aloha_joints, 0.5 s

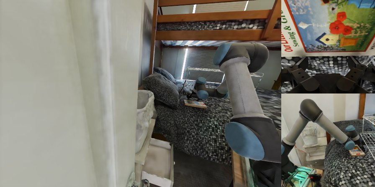R joints -242 -45 93 -168 -93 186, 469 -623 21, 19 -46 -87, 93 37 0, 85. Camera 260 558 456, 59 -73 -34, -77 -63 4
[-4.224, -0.780, 1.627, -2.937, -1.621, 3.238, 1.00]

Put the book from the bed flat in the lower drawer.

[-4.222, -0.785, 1.646, -2.950, -1.622, 3.238, 1.00]
